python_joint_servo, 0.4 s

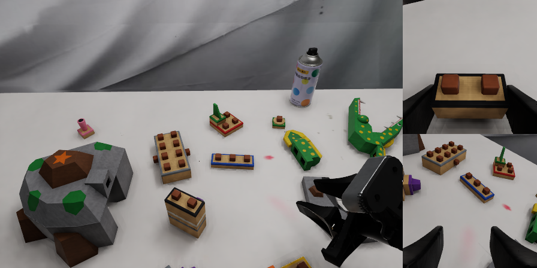R joints -3 82 -11 -55 -48 11, 270 -175 104, 67 57 -48, 70 -70 13, 44. L joints 23 116 -22 -37 -57 3, 263 545 36, 42 76 -50, 87 -49 -2, 63. Camera 27 -15 471, 73 4 -68, 0 -100 -5
right.servo_j([-0.044, 1.430, -0.183, -0.951, -0.832, 0.195])
right.gripper.move(0.044)
left.servo_j([0.409, 2.019, -0.385, -0.647, -0.989, 0.060])
left.gripper.move(0.063)

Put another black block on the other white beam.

left.servo_j([0.409, 2.083, -0.395, -0.624, -1.035, 0.014])
left.gripper.move(0.052)
